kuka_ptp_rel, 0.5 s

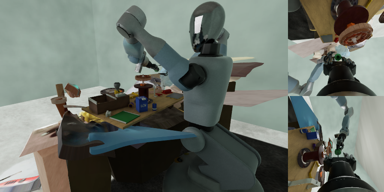R joints -80 -42 14 115 -11 37 66, 436 -151 880, 41 91 7, 10 -12 99, 60. L joints 97 58 -71 -108 73 9 -29, 443 -125 884, 13 -91 -39, 98 7 16, 38. Camera -327 901 1052, 63 -72 -29, -75 -66 -1

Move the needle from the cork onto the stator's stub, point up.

R: PTP_REL {A1 -1.20, A2 -0.89, A3 1.77, A4 0.27, A5 1.70, A6 -0.74, A7 -0.59}
R: GRIP(58.5)
L: GRIP(0.0)
